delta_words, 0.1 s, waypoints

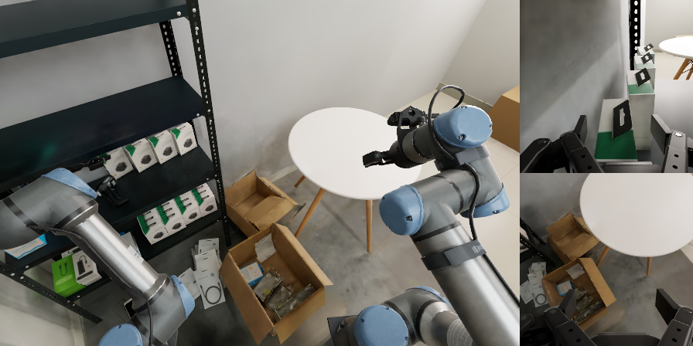R 347 552 515, -2 86 52, 100 0 5, 88. L -710 829 850, 59 28 76, 77 10 -64, 72. Camera 1759, -1 75 66, 100 1 0

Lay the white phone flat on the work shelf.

L right 2 up 28 near 7 tipaway 2 ccw 2 tipleft 1 close 1
